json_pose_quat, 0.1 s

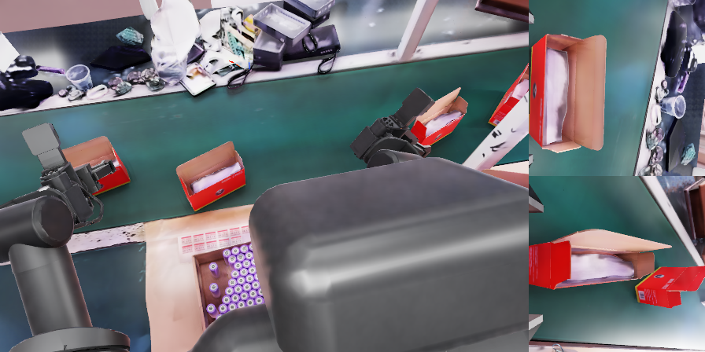R 499 -396 69, 31 -76 -57, -92 -38 1, 90. L 491 404 135, 68 20 -71, 29 -96 1, 107. Camera 16 78 852, 48 -9 -87, -18 -98 0
{"right": {"position": [0.499, -0.396, 0.069], "rotation": [0.259, 0.738, -0.492, 0.382], "gripper": 0.090}, "left": {"position": [0.491, 0.404, 0.135], "rotation": [0.053, -0.914, -0.136, -0.378], "gripper": 0.107}}

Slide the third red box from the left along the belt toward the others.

{"right": {"position": [0.501, -0.405, 0.065], "rotation": [0.256, 0.739, -0.493, 0.381], "gripper": 0.080}, "left": {"position": [0.490, 0.404, 0.135], "rotation": [0.054, -0.914, -0.135, -0.378]}}
